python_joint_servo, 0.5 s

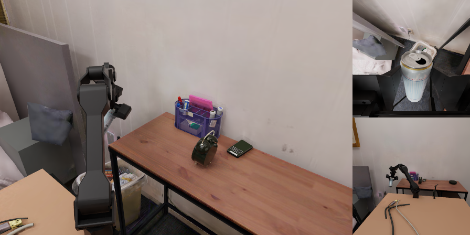R joints 47 140 115 -38 -6 30, 385 433 60, 24 40 -88, 34 -89 -31, 52. Camera -196 -361 604, 69 51 -51, 60 -80 2
arm.servo_j([0.813, 2.437, 2.014, -0.669, -0.102, 0.528])
arm.gripper.move(0.052)

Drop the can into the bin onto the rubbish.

arm.servo_j([0.787, 2.858, 2.263, -0.318, -0.095, 1.047])
arm.gripper.move(0.048)
